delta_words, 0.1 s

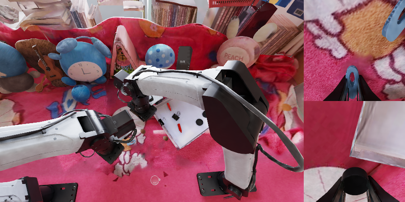R -20 532 230, 2 100 -2, 75 -3 -66, 30. L -135 532 85, -4 100 -3, 80 1 -59, 14. Camera 547, 3 86 50, 100 -4 0

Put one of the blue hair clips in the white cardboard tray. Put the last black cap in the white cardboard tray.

R right 2 up 56 away 6 tipaway 1 tipleft 1 close 30 L right 21 up 58 away 10 tipaway 2 cw 1 tipright 3 close 14
